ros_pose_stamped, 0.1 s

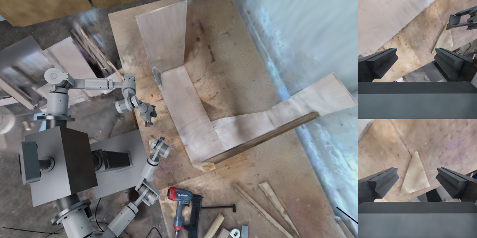R 415 -40 102, 0 -1 -100, -50 -87 1, 74. L 428 156 255, 9 -4 -99, -49 -87 -1, 73. Camera 514 -156 1404, 7 22 -97, 95 -30 0
right_pose: {position: {x: 0.4148, y: -0.0400, z: 0.1019}, orientation: {x: 0.966, y: -0.257, z: 0.002, w: 0.003}}
right_gripper: {position: 0.0742}
left_pose: {position: {x: 0.4283, y: 0.1564, z: 0.2547}, orientation: {x: 0.966, y: -0.253, z: 0.051, w: 0.009}}
left_gripper: {position: 0.0729}

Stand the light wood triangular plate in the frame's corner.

right_pose: {position: {x: 0.4151, y: -0.0399, z: 0.1020}, orientation: {x: 0.966, y: -0.258, z: 0.002, w: 0.003}}
left_pose: {position: {x: 0.4262, y: 0.1516, z: 0.2534}, orientation: {x: 0.966, y: -0.255, z: 0.050, w: 0.010}}
left_gripper: {position: 0.0742}
